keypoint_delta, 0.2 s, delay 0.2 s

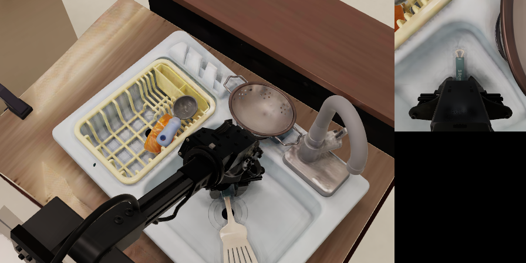R 42 707 249, -4 100 0, 99 4 15, 26. Camera 746, 0 90 44, 100 0 0

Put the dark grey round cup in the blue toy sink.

R496453502479499501523500495
